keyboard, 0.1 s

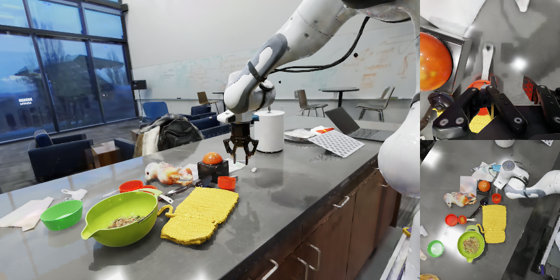R 104 316 818, -2 100 5, 94 3 -33, 46. Camera 412, -2 26 97, 100 7 0

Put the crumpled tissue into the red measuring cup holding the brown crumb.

> d11 f1 w22 e2 x1
